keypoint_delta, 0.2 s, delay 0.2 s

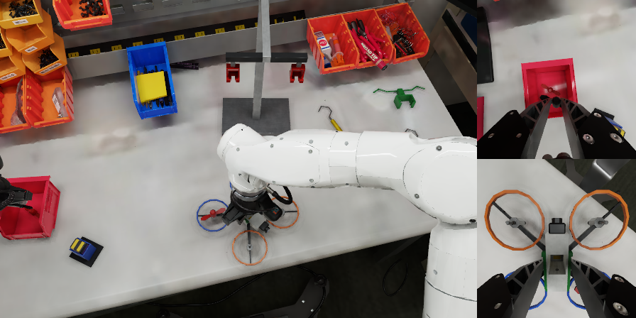R 17 868 326, 0 100 0, -68 1 -74, 39. L -494 809 323, 4 97 23, 100 -3 -5, 14. Camera 916, 0 88 47, 100 0 0

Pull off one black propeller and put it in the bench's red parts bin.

R499500498467500471523499525 L496544502483503496511501494
